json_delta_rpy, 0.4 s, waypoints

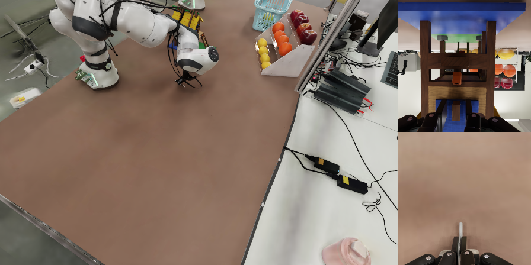R 361 -332 15, -57 12 -81, 21 98 0, 4. L 110 9 124, 99 7 -8, -7 100 0, 27. Camera 861 -1141 862, -23 53 -82, 88 47 6

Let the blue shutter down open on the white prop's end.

{"right": {"position": {"x": -0.8, "y": 0.4, "z": -1.9}, "rotation": {"roll": 0.4, "pitch": 0.3, "yaw": 0.3}, "grip": 0.00}, "left": {"position": {"x": 7.0, "y": 0.0, "z": -4.9}, "rotation": {"roll": 0.2, "pitch": 0.8, "yaw": 0.0}, "grip": 0.31}}
